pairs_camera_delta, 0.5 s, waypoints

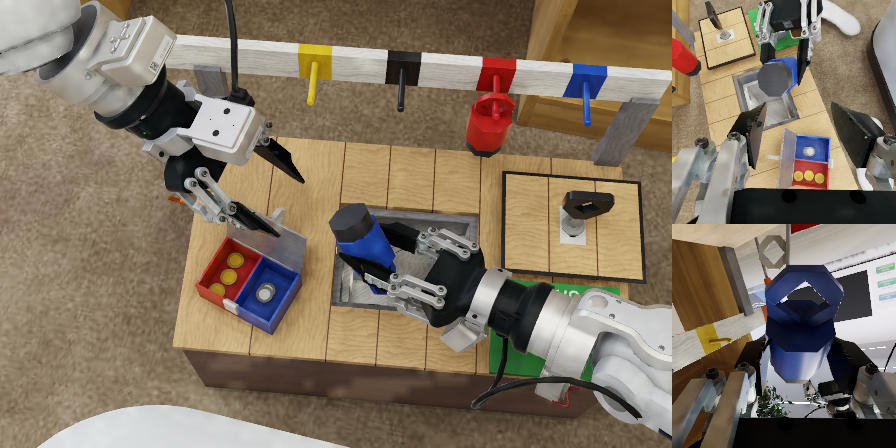R 25 19 854, -87 -37 32, -49 65 -58, 44. L -49 -18 786, 60 48 64, -41 87 -27, 56. Camera 1184, 0 -39 -92

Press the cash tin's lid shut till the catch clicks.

R: position x=+34 y=-15 z=-1 rotation rx=-47.6 ry=-15.3 rz=+21.7 grip=-44 | L: position x=-9 y=-4 z=+26 rotation rx=-0.7 ry=-2.3 rz=-1.2 grip=+1
